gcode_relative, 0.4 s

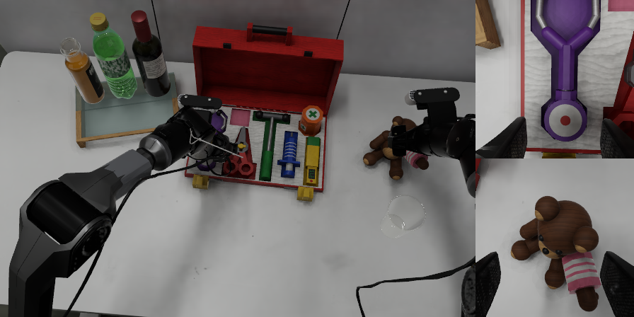R 464 -312 144, 50 14 -86, 22 -97 -3, 72. L 428 92 66, 28 0 -96, -2 -100 0, 51. Camera 4 -22 954, 42 4 -91, 10 -99 0

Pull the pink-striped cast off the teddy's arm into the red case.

T1 G91 G1 X3.2 Y-3.6 Z-3.2 A-0.5 B0.3 C0.1 S73.1
T2 G91 G1 X0.0 Y0.0 Z0.0 A0.0 B0.0 C0.0 S52.4
